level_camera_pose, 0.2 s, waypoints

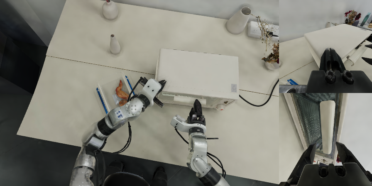R 214 774 178, 11 37 92, 6 -93 37, 49. L 92 733 258, 67 27 69, 72 -2 -69, 0. Camera 928, 0 96 29, 100 0 0
R554694294511537592506407537049 L523683315567527569572498431000

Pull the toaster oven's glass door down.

R554693297511536593505407535048 L524686314567529568571499430000
